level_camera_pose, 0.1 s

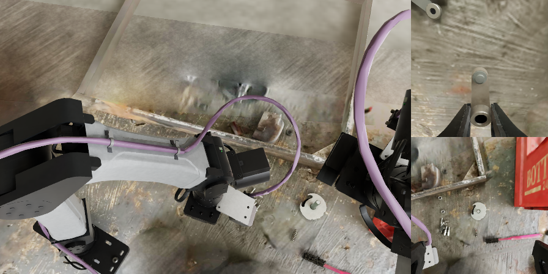R 231 477 159, 22 88 42, 86 2 -50, 90. L 4 749 188, -1 100 -1, -32 -1 -95, 16. Camera 796, 0 91 42, 100 0 0
R558619290522588542586502450090 L501687297499600499468499405016

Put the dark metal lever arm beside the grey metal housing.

L491685301499600500469500405000
